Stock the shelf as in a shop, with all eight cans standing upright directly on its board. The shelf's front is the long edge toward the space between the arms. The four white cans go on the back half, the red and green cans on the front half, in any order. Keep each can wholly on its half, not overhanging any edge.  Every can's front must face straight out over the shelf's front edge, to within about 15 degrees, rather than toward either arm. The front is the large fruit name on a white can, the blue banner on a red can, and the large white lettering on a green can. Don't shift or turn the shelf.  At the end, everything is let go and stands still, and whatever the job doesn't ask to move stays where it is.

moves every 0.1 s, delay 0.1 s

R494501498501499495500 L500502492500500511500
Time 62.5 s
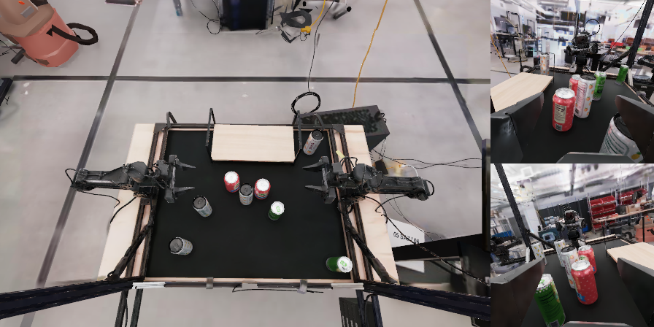C566 R554707329400496505504523597080 L449710328600505507507489401080

R489502497502498490500 L499504484500499523500
R480500495503496484500 L496504478499497529500
R474500493504495480500 L495505476499494529500
R465503492505494477500 L494505474498492524500
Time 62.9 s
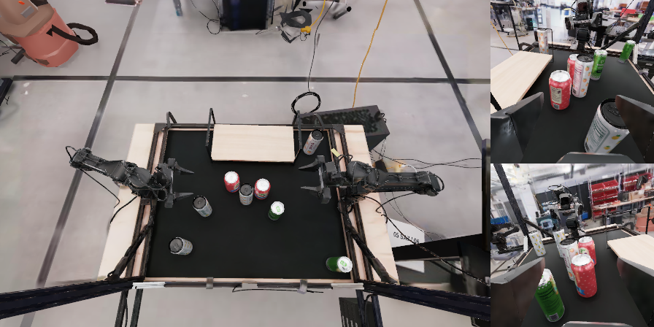C566 R548708328401513502505519598080 L448711321593535509513492401080

R460506492506494475500 L493505475498490520500
R453507492507493474500 L492505475498489516500
R449510492508492473500 L492504475498488514500
R452507493508493477500 L491504474498487512500
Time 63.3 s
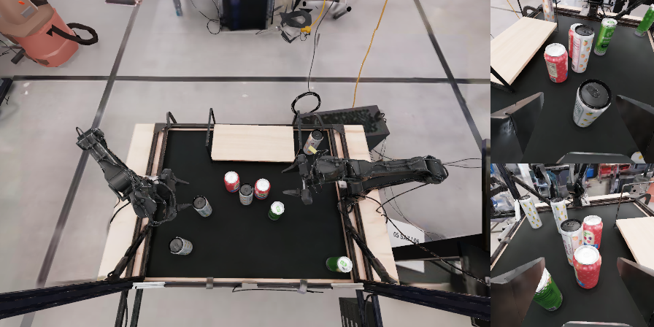C566 R531711324412548497501509600080 L445713311578559520528496404080

R457507495507494480500 L490504474498485511500
R468506496505495486500 L491503478499486508500
R476504498504496490500 L491503481499487506500
R488502499502498495500 L495502489500493503500
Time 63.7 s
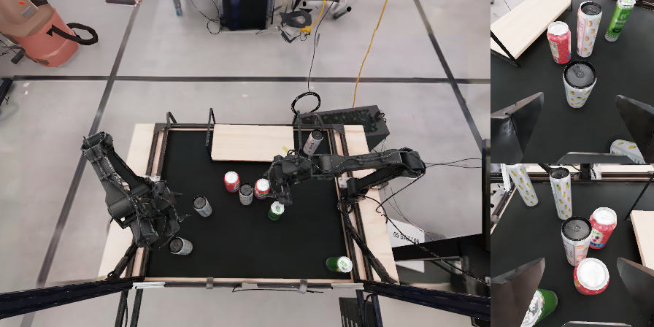C566 R515714322427568495494501600080 L441715301565569533546499411080

R496501500 L498500496
hold
hold
hold
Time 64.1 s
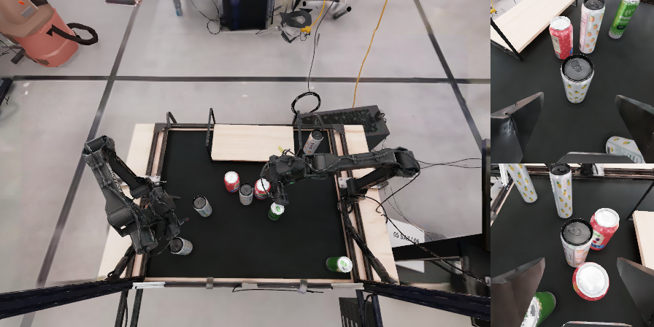C566 R513714322429570495493500600080 L440715299562570536550500413080

hold
R493506498
R487511496501500499500
R475520496
R468525498
R470523498
